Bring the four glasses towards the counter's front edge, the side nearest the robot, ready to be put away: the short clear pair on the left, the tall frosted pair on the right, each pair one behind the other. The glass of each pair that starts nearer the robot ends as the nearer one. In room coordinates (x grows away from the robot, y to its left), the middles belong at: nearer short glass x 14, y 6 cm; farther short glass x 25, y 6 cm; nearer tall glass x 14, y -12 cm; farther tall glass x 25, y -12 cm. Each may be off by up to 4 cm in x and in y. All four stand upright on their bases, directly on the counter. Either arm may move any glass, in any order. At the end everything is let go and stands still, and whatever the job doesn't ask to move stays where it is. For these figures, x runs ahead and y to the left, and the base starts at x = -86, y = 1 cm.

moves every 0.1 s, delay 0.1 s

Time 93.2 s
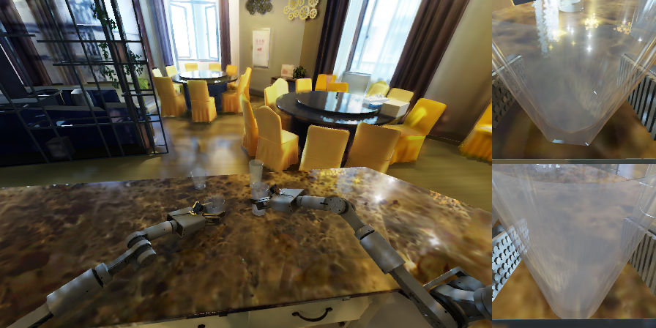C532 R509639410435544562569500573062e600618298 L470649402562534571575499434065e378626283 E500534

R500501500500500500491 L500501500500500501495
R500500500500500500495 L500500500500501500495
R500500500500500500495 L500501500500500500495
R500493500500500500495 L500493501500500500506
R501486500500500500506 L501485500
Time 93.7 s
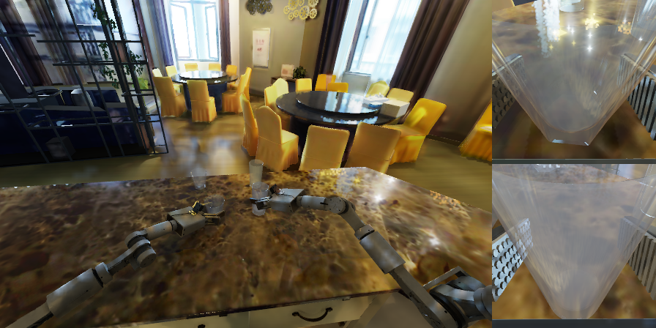C532 R509638410435545561568500573062e600618298 L470649402562535570575499434065e378625283 E500534

R500483500 L500483500
R500481501 L500482500
R500489501 L500490500
R500497501 L500497501
hold
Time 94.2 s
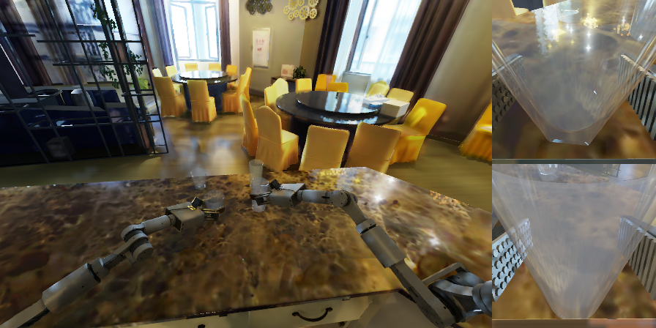C532 R508632409435545561568500573062e602617299 L470643402562535570575499434065e375624284 E500534

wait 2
R503500488500497500500 L503500488501503500500
R505500475500493501500 L506500477501507500500
R508502462500489500500 L509501464500511501500
R510502451499487499500 L510502454500514501500
R512502446500486500500 L510502448500516501500
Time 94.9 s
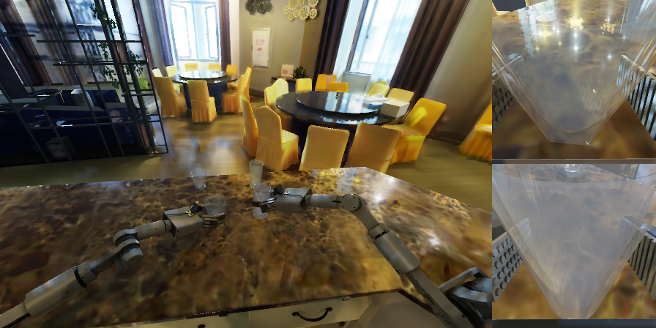C532 R510632393426545549556501583062e611618295 L474641387573534560564499423065e365620284 E500534

R512502443500484500500 L510504445500516501500
R513503442500484499500 L511504446500516501500
R514503444500485499500 L510504446500516502500
R512503449500486500500 L508503451500515501500
R510502452500487500500 L509503456500514501500
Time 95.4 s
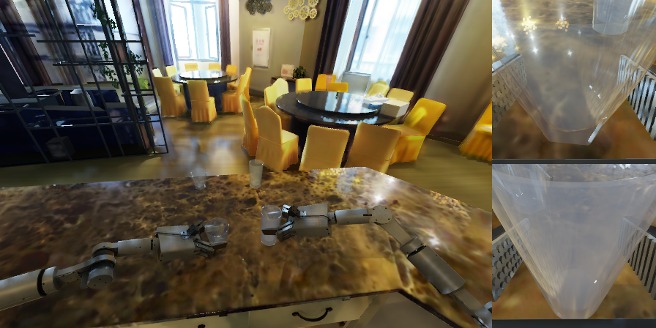C532 R515631362414544525529501596062e627617286 L480641358587534535538499407065e347608289 E500534

R509504458499489500500 L507506463500511501500
R508506465500491500500 L507506467500510501500
R506513475500493499500 L504513477500507501500
R504517483500495500500 L503517486501504500500
R502516492 L501517493
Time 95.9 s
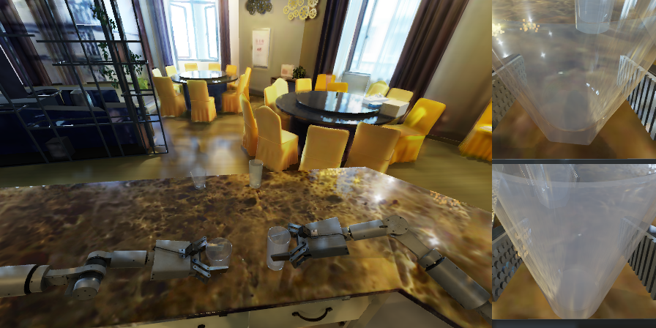C532 R518635345411544511512500599062e634617281 L482646343591534522523500403065e341599296 E500534

R500514498 L500513498
R500507499499500500519 L500507500500501500515
R500502500499500500519 L500502500500501500515
R500501500500500500516 L499502500500500501513
R500500500500500500506 L499501500500500501506
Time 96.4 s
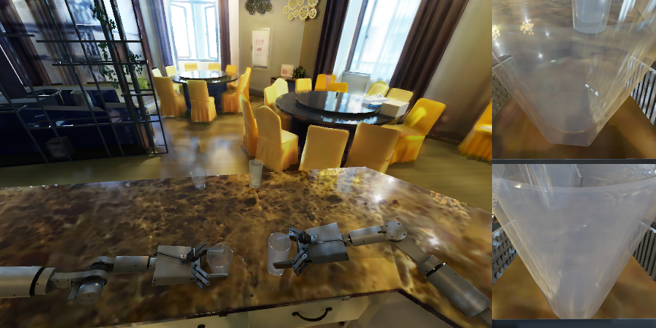C532 R518638345411544511512501599079e633618278 L482648343592534521522500402078e342599298 E500534

hold
hold
hold
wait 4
R510496499 L491497498
R520491498501500500500 L481493495499500499500
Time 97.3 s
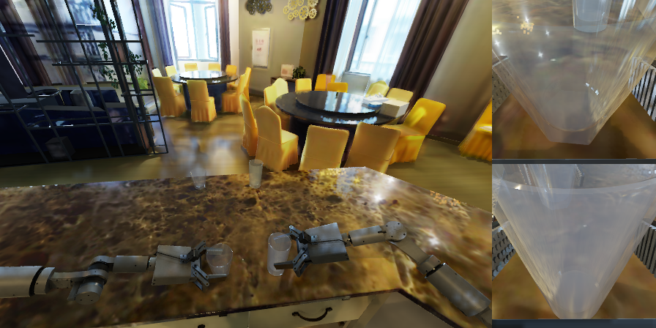C532 R519637345410543511512501599079e636617278 L481648342592534520521501402078e339596297 E500534

R533485498 L468490493
R543482496 L458487493500499501500
R541482512500505499500 L456490510500495502500e473472486
R536482528500510499500 L457491529499491502500
R512491541500512499500 L469495542499489502500
